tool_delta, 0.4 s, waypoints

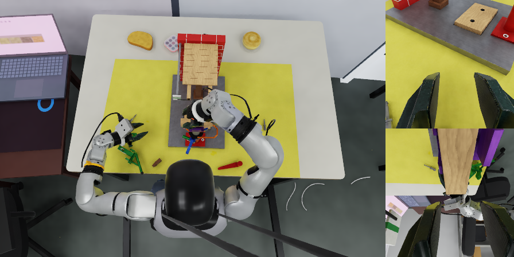R -18 753 260, -52 85 1, -1 0 -100, 37. L -182 947 290, 78 43 46, 51 -1 -86, 34. Camera 1024, 1 96 30, 100 -1 0

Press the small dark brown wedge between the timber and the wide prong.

R412528518489452523501 L500500500500500500499
